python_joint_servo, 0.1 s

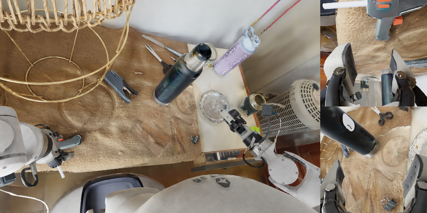R joints -22 23 -27 -134 8 -8 -18, 335 -295 157, 87 40 -30, 15 -79 -60, 89. L joints 70 -8 -39 -131 -146 23 46, 261 232 85, 11 -34 -93, 95 31 0, 49. Camera 148 195 705, 33 -38 -86, -13 -92 36
right.servo_j([-0.388, 0.402, -0.474, -2.336, 0.134, -0.133, -0.312])
right.gripper.move(0.089)
left.servo_j([1.225, -0.143, -0.679, -2.282, -2.556, 0.408, 0.810])
left.gripper.move(0.049)

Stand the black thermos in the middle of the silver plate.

right.servo_j([-0.380, 0.261, -0.508, -2.359, -0.165, 0.045, -0.479])
right.gripper.move(0.101)
left.gripper.move(0.050)
